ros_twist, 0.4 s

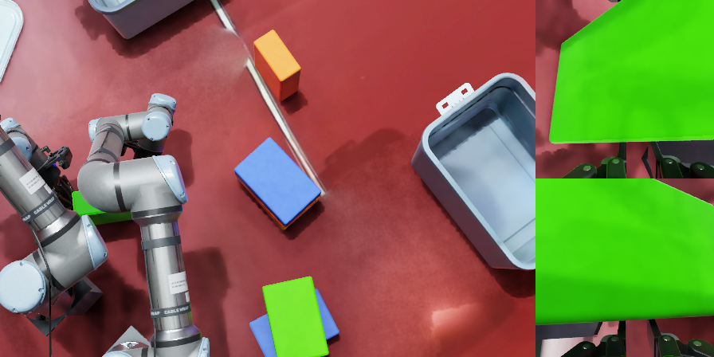R 309 209 116, -84 -34 -42, 29 36 -89, 24. L 181 318 119, -11 -82 -56, -39 -49 78, 24. Camera 329 -302 2411, 13 11 -99, 67 -74 0

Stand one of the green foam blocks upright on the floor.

right_twist: {linear: {x: 0.029, y: -0.026, z: 0.004}, angular: {x: 0.00, y: 0.00, z: 0.00}}
right_gripper: {position: 0.024}
left_twist: {linear: {x: -0.029, y: 0.024, z: 0.006}, angular: {x: 0.01, y: 0.00, z: 0.00}}
left_gripper: {position: 0.024}
